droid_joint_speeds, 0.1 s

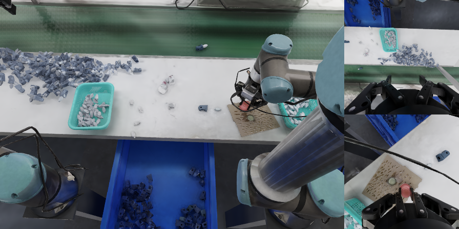R joints 83 -88 140 -142 -90 32, 371 -295 26, 0 0 -100, 62 78 0, 30. L joints 73 -127 112 -102 -81 -16, 368 455 425, 47 2 -88, -2 100 1, 88. Camera -118 -16 750, 51 3 -86, 4 -100 -1

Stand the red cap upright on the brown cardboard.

[0.00, 0.00, 0.00, 0.00, 0.00, 0.00, 0.41, 0.00, 0.00, 0.00, 0.00, 0.00, 0.00, 0.00]
